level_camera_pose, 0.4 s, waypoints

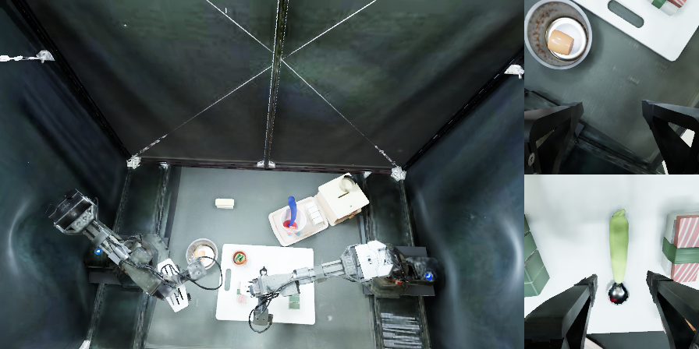R 41 1189 95, 0 100 0, -100 0 9, 45. L -227 1083 95, 16 98 8, 46 0 -89, 58. Camera 1257, 3 91 42, 100 -3 0
R510797274500600500400500509045 L443771274516598508546500411058

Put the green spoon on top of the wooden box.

R510808273500600500400500509045 L443771274516598508546500411059
